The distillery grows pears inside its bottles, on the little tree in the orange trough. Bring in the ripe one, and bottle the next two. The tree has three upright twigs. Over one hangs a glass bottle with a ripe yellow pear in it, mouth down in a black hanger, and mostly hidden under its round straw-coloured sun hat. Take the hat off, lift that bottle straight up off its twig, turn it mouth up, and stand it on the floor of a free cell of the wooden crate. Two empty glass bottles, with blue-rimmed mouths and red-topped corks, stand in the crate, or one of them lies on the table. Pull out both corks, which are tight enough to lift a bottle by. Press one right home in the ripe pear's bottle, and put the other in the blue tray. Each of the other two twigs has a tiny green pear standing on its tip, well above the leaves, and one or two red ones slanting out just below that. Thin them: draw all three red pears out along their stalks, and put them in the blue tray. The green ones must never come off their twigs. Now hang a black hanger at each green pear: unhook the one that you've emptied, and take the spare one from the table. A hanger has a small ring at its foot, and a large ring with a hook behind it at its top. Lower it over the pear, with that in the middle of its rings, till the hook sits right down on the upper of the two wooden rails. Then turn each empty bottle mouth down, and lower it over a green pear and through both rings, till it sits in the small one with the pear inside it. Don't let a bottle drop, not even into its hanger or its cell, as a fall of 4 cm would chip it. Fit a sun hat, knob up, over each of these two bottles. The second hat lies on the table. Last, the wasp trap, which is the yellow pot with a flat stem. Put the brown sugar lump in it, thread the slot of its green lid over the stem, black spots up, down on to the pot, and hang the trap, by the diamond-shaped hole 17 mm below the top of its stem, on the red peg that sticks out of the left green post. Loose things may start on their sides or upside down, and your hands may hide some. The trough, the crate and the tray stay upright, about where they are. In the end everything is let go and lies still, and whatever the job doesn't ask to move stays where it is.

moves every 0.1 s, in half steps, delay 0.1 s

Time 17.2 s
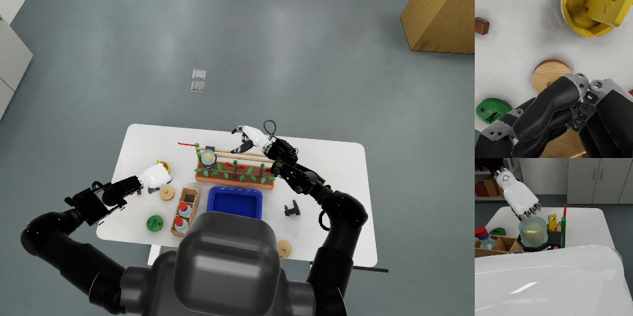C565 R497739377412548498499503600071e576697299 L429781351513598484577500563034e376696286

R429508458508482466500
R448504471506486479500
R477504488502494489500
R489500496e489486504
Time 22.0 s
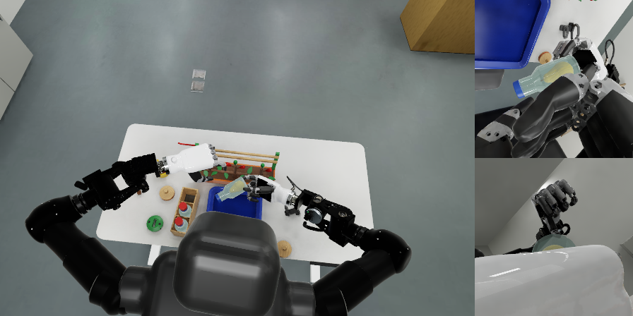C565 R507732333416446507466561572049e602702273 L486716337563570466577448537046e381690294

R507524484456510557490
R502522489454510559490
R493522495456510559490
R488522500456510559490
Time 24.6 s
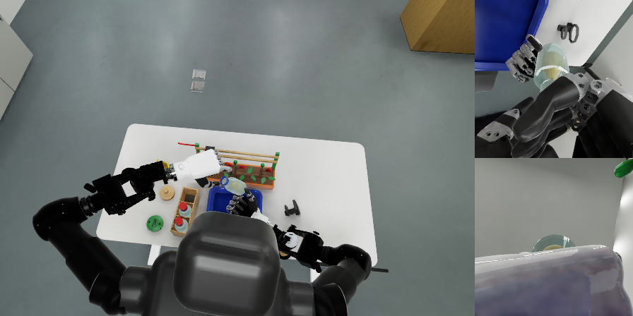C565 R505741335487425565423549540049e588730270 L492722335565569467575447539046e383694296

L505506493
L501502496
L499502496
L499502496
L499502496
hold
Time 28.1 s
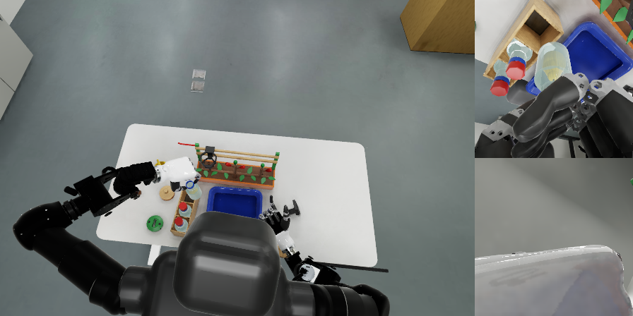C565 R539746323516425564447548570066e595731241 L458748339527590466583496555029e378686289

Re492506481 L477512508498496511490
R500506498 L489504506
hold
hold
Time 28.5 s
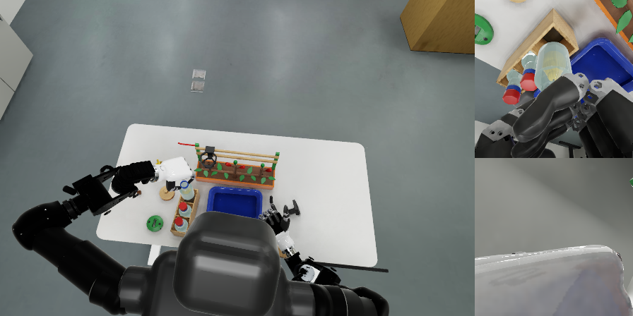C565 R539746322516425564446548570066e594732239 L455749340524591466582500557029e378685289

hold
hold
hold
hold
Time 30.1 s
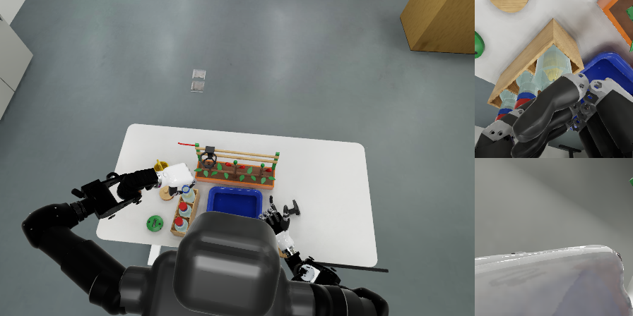C565 R539746322516425564446548570066e594732239 L455765341524591467582499557029e379692291

L502546498
L502536498
L502528498
L502516500
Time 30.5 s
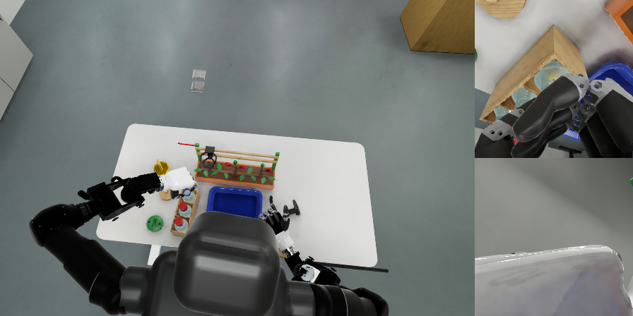C565 R539746322516425564446548570066e594732239 L455772341524591467582499557029e380695292

L502506498
hold
hold
L500500500500500500525
L500500500500500500525
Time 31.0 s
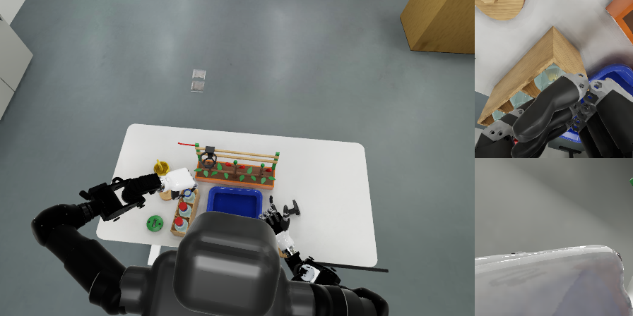C565 R539746322516425564446548570066e594732239 L455773340524591466582499557029e381696292

L500500498500500500518
L500500500500500500505
L498480500
L498458502
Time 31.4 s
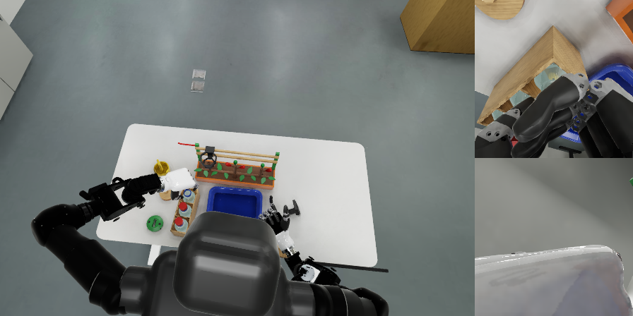C565 R539746322516425564446548570066e594732239 L455772340524591466582499557045e380696292

L515436505508500499500
L532428506516498497500
L566436518525496491500
L595448529532494488500
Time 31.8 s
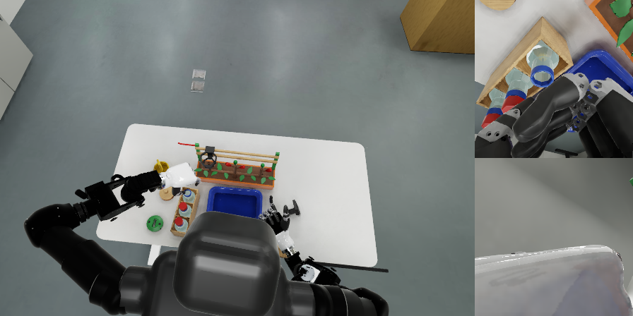C565 R539746322516425564446548570066e594732239 L460760342527593474581493558045e380693292

L611462541531494482500
L615470550527494479500
L601486563521490480500
L593494564517490481500
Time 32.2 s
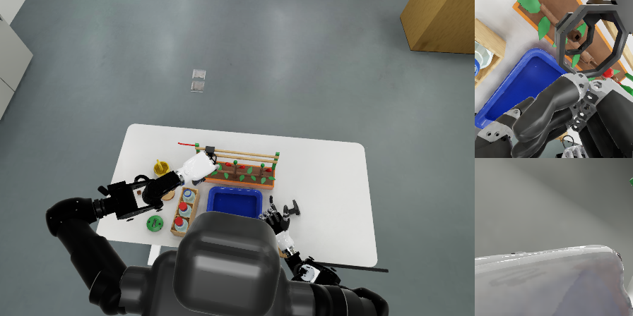C565 R539746322516425564446548570066e594732239 L480752353539592498574470560045e388700299

L566502551512494486500
L547504534506496491500
L521504516
L511502502
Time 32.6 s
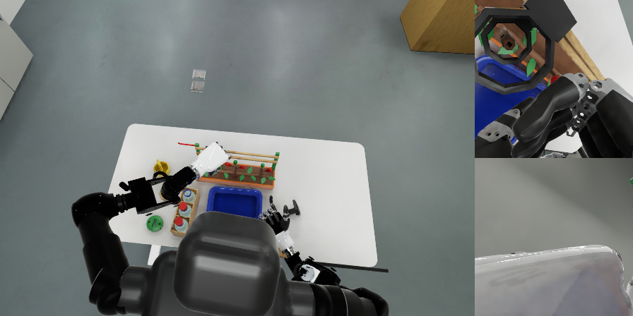C565 R539746322516425564446548570066e594732239 L491752363547588507568459561045e398707305

hold
hold
hold
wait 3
L503516506500500502488
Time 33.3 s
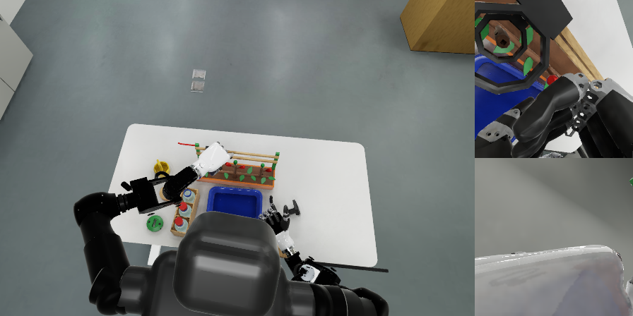C565 R539746322516425564446548570066e594732239 L492752363547588507568459561045e399708305

L508530513500500502488
L512536510498500500495
L512534508
L509530506
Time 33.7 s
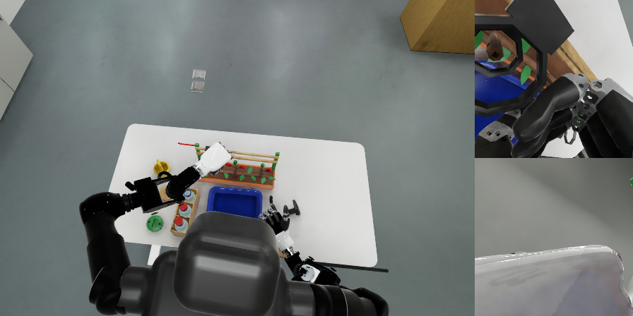C565 R539746322516425564446548570066e594732239 L493757366546588508568459561038e402710306

L507526505
L506514501
L504506499
hold
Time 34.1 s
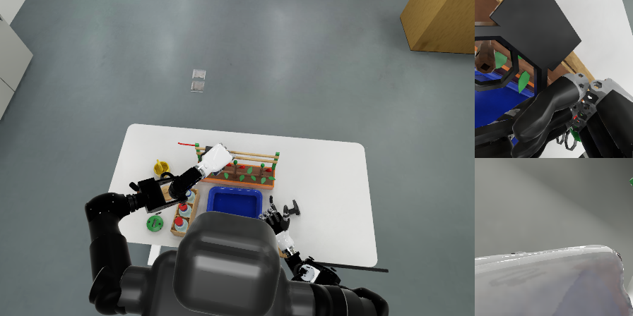C565 R539746322516425564446548570066e594732239 L494761367546588507568459561038e404712306

hold
hold
hold
L500500498500502500464
L500500498500502500464
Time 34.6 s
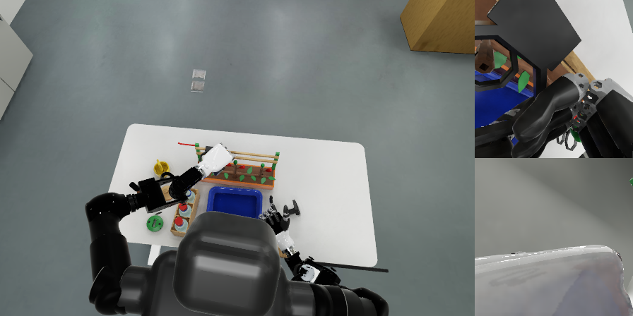C565 R539746322516425564446548570066e594732239 L494761367546588507568459561026e404712306

L498500500500500500489
L498502500500500500489
L498502500500500502489
L492496501
L484490503
L478484504
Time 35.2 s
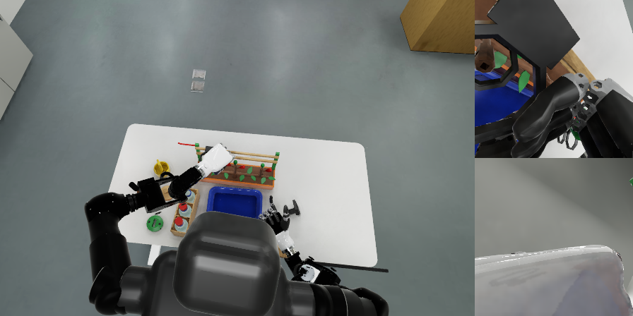C565 R539746322516425564446548570066e594732239 L494760367546588507569459560014e403711306

L476482504
L489476486498500498490
L502470469495502497490
L515492436491504496490
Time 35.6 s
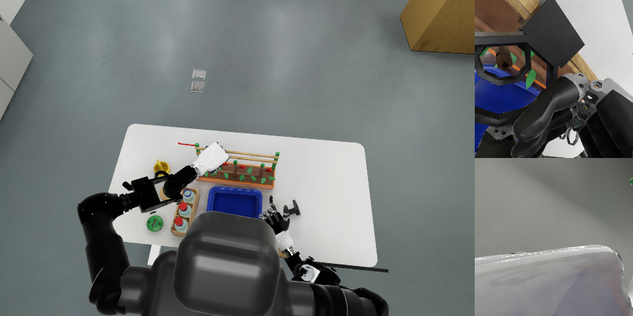C565 R539746322516425564446548570066e594732239 L491757365546588505569460561014e400709305

L521516413489506494490
L525540396484508493490
L526546398484506493490
L528552397484506491490
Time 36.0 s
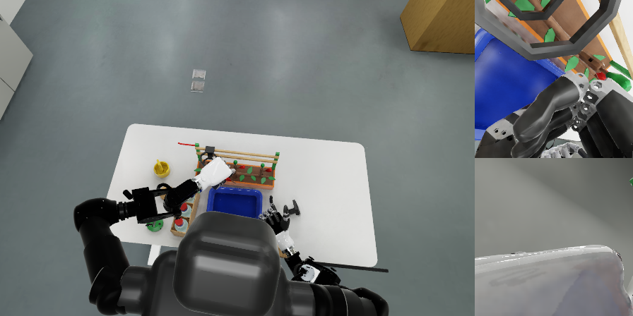C565 R539746322516425564446548570066e594732239 L495761348550587497569463562014e397712302

L528556397484506491490
L525564402484506493490
L525564404486506492490e508560458
L524568412486504492490e512560453
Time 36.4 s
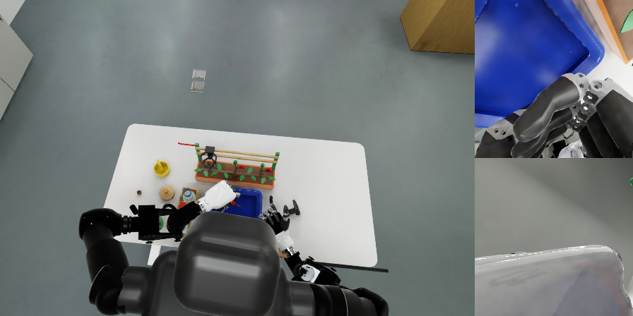C565 R539746322516425564446548570066e594732239 L499772329553583487570465562014e398721297

L521576417484504493490
L513568447491502496490
L508560476
L504548491
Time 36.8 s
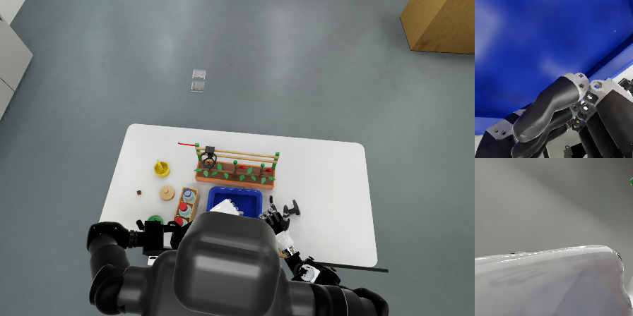C565 R539746322516425564446548570066e594732239 L502786316556580480571466562014e401730290

L503540495
L504520497
L504506497
L504498499
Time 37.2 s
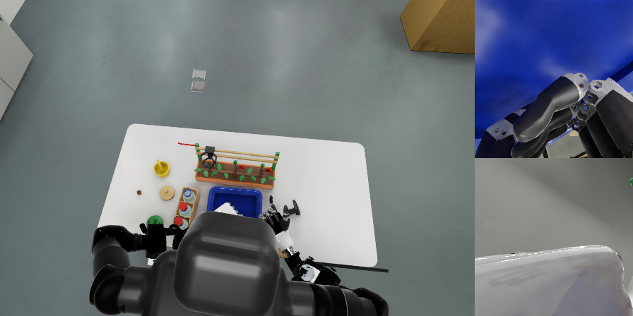C565 R539746322516425564446548570066e594732239 L503793315556580480570467563014e403733288

hold
hold
R502498510496498489467 L502500500498500500528
R503496518492496477467 L502498500498500500528
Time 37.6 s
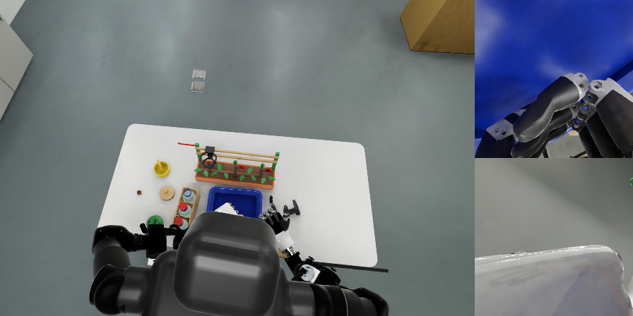C565 R538747323513426565448551568052e596730240 L503793315556580479570467563016e403733288

R506492533488492459487 L500498500500502500519
R508494543486488446500 L500498500500502498505
R512494553484484438500 L497482496
R511500557482482434500 L492468489
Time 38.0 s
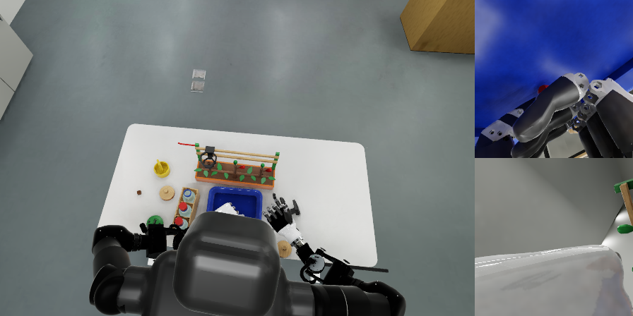C565 R539747330487433573462571559036e602721243 L503792315556580479571467562033e402732288

R511506559483484432500 L482446489498496498500
R511512559485484432500 L470434493496494499500e458466504
R509520559484484434500 L441432513487486496500e440454495
R509524561484484434500 L418434531481478495500
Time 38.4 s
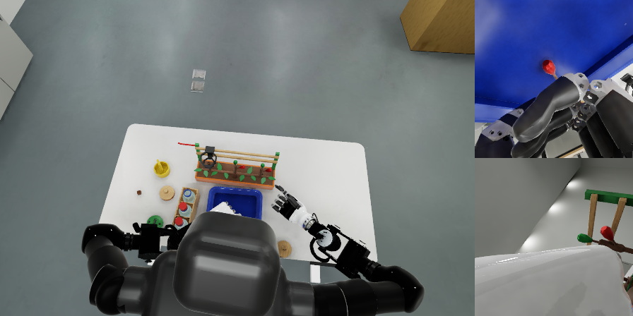C565 R540753341451461578496590543036e607708252 L499781313559578478567468567033e396727288

R507530560484484438500 L403446536477474496500
R503530558488486443500 L403450536475474495500
R498524545492490459500 L401452539477474494500
R494514532495492474500 L397454539477474496500e441426458
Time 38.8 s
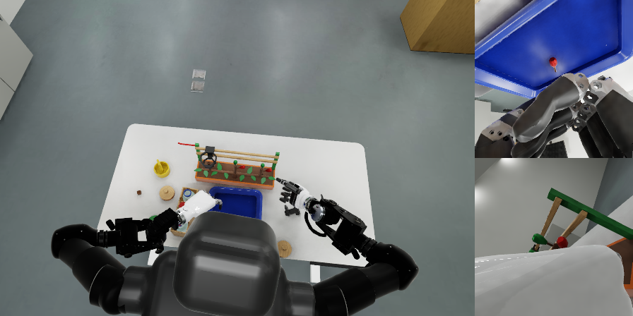C565 R543761352433497574532589533036e605704265 L482768321567570476552478583033e382715284

R495508515498496488500 L395460540475472496500e449424455
R495498507 L392472534473472495500
L391474538475472495500
L386478545475470496500
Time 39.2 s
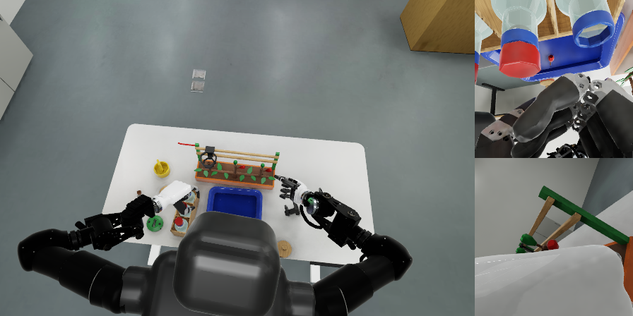C565 R542763354431504573538587532036e603704270 L462759329576561477533493594033e373700276

L394484542475472498500
L403490538477474498500
L430494529485480497500
L451496521489486498500
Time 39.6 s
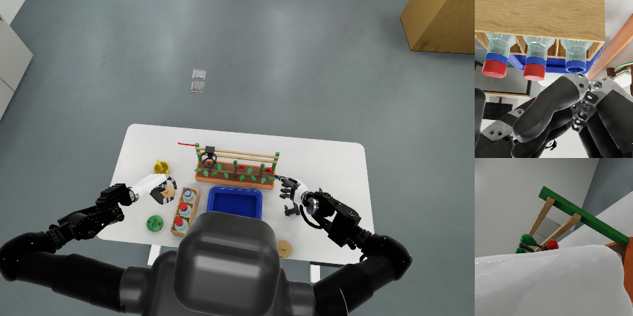C565 R542763355431504573539586532036e603704270 L442756337583554483513510599033e370689271

Re499490506 L475498509494494499500
Re501490506 L491498506
R502496502
hold
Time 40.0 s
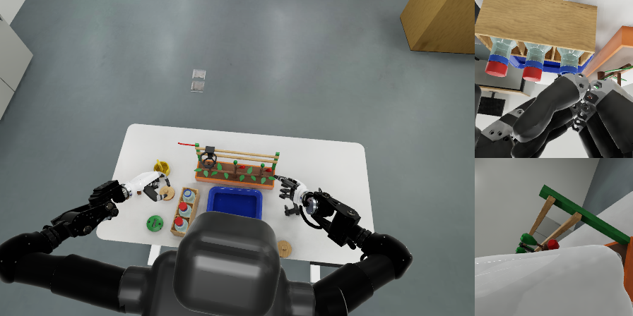C565 R542763355431503573539586533036e603703270 L439756338583553484510514599033e369687270

hold
hold
hold
hold
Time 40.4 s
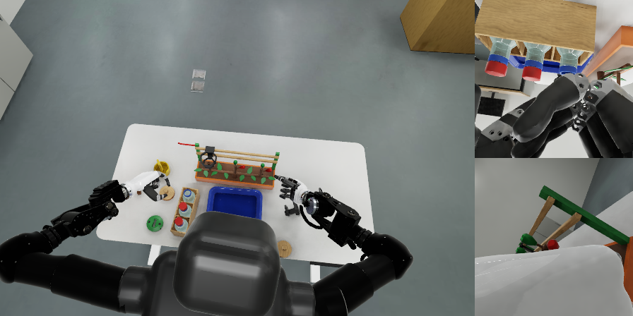C565 R542763354431504573539586532036e603703270 L439756339583553484510513599034e369687270

hold
hold
R488500512498498498500
R476502525497498496500
R469500530
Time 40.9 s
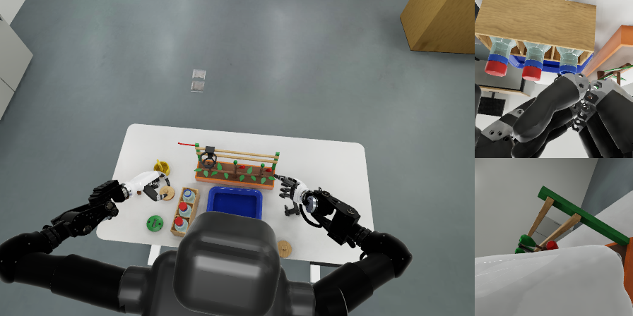C565 R541763356431505572539586532036e602703272 L439756339583553484510513599034e369687270

R470500526500498498500
R476502523
R479502520
R488502510
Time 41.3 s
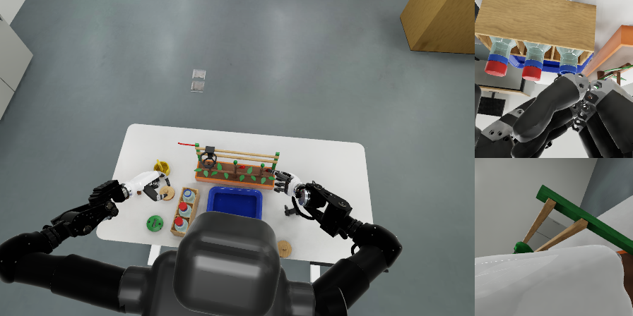C565 R536763362431506572540586532036e598704278 L439756339583553484510513599034e369687270

R494500503e496492509
hold
hold
hold
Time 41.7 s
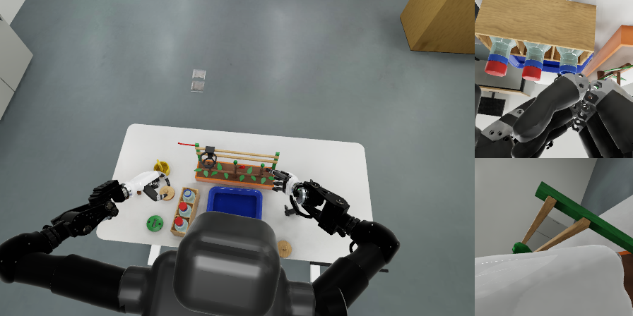C565 R535763362430506572540586532036e597704279 L439756339583553484510513599034e369687270

hold
hold
R500502500500500500464
R500502500500500500464
R500500500500500500489
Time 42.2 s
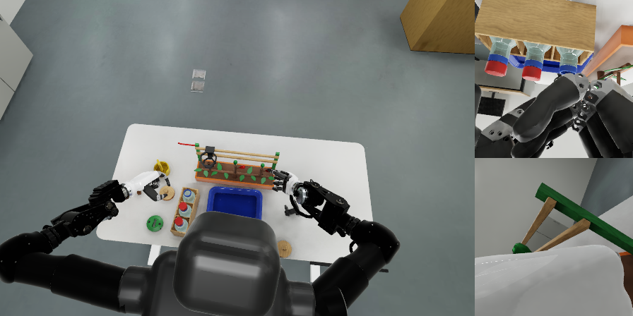C565 R535763362431506572540586532014e597704279 L439756339583553484510513599034e369687270

R500500500500500500489
R500500500500500500489
R508494499
R516488497
R520480496
R520474496
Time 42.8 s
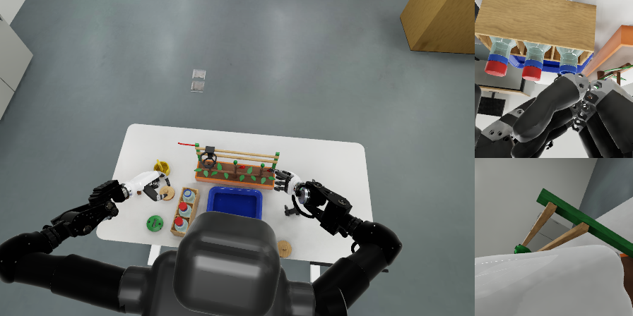C565 R537762362431506572540586532014e599703278 L439756339583553484510513599034e369687270

R503474483493500518490
R488478470488500533490
R477498451481502550490
R471510440475506566490e517518460
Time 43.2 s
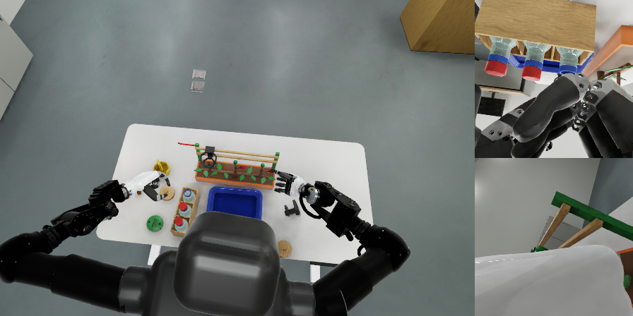C565 R535756356430495571519595525014e602702273 L439756339583553484510513599034e369687270

R473524440472512568490e511528461
R476526447471516564490
R473526450471520564490
R467528451469524563490
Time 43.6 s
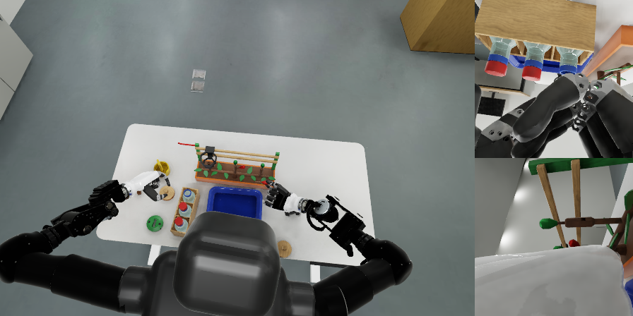C565 R529759346443480580477597508014e603708266 L439756339583553484510513599034e369687270

R465532456467528561490
R464528458464530559490
R463528462462534558490
R463528466461536554490
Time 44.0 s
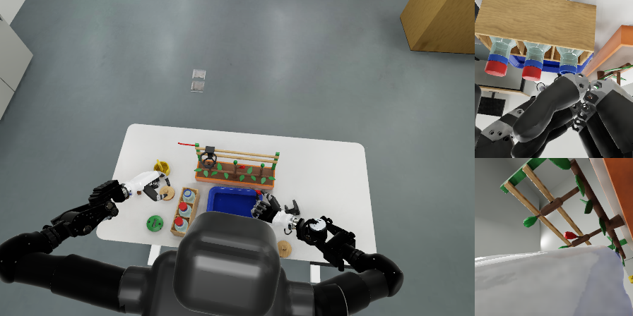C565 R523765338476484596434575496014e600720258 L439756339583553484510513599034e369687270

R462528468459536552490
R462528470458536550490
R463528474456538547490
R463526478451538544490
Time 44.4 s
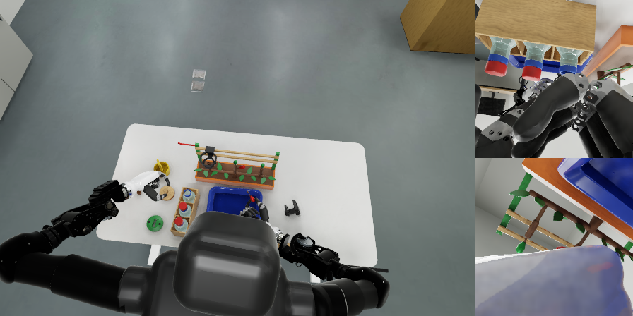C565 R518771333502507600413550499014e595730252 L439756339583553484510513599034e369687270

R465524484451538542490
R465524486451538542490
R464526490448536540490
R464526494446534538490
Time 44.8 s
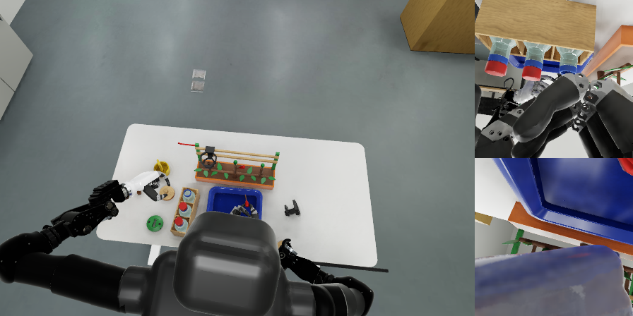C565 R513778330523546586404525512014e586739247 L439756339583553484510513599034e369687270

R467524500444532537490
R468524504444530537490
R473534507458524528490
R479548508471518520490
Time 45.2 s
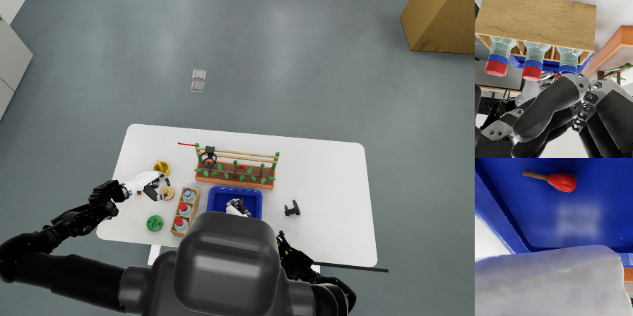C565 R507786330522583551405507530014e575746247 L439756339583553484510513599034e369687270

R488550502483508509490
R492540503
R496522501e486506490
R496506499e490504490
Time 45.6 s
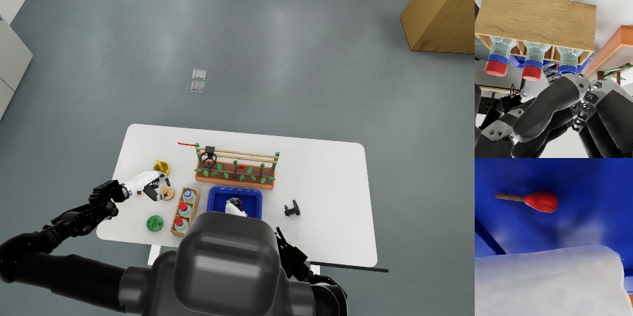C565 R506794331521587544406506533014e570748248 L439756339583553484510513599034e369687270

R496498501
hold
hold
R498498500500500502529
R498498500500500502529
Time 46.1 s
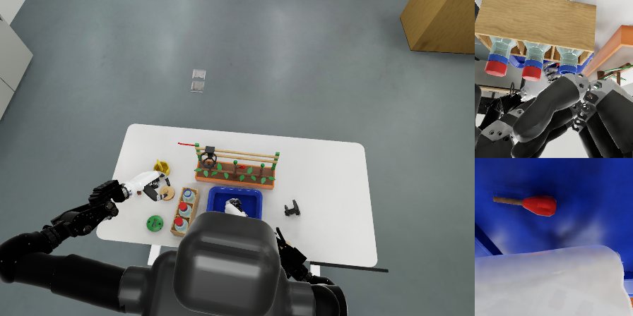C565 R505795330520588544406506532017e569748247 L439756339583553484510513599034e369687270

R500498500500500500519
R500500500500500500505
R497478496
R495458495
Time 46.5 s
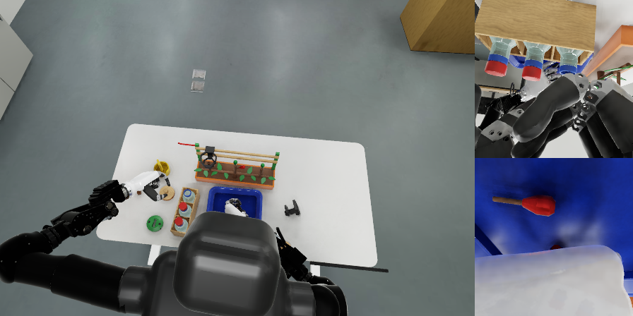C565 R505793330520588543406506533034e570748247 L439756339583553484510513599034e369687270

R501432504513486494500
R506416513524472485500
R515418524534458477500
R518426531542448472500
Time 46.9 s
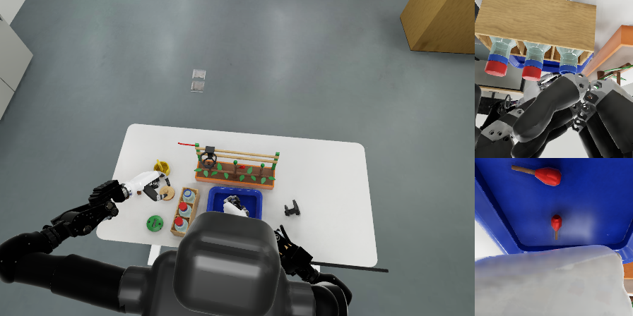C565 R504778332517579559402509515034e577744251 L439756339583553484510513599034e369687270

R525438536542446466500
R525442538544448463500
R525450538542450462500
R525458538541452460500
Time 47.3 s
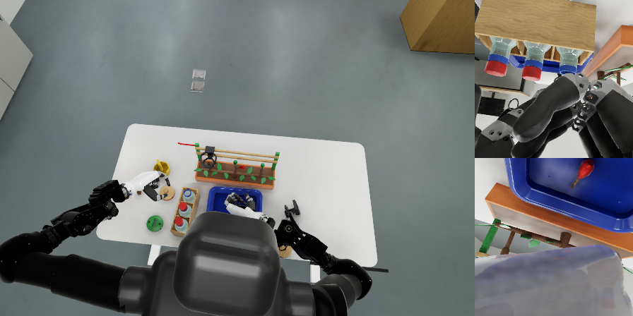C565 R507767338506557582406530486034e588735260 L439756339583553484510513599034e369687270

R526462540541454456500
R524468540540456452500e529428556
R522472541540458450500e523424559
R524476542539460448500
